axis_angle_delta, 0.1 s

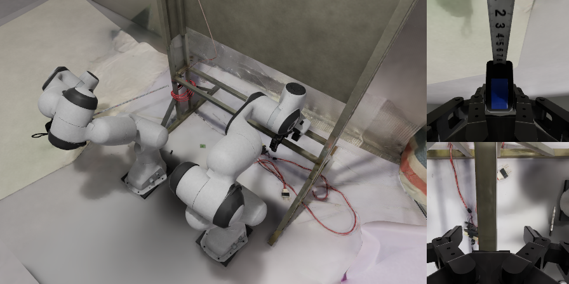R 330 -245 327, 3 1 -100, -100 0 -3, 85. L -196 701 210, -79 24 -57, -33 -94 6, 31. Camera -428 -495 1383, 45 36 -82, 63 -78 0

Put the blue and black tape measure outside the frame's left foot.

left position: 0.7 -2.0 -0.9; rotation: 0.33 0.42 0.85 7.5; gripper: 0.1
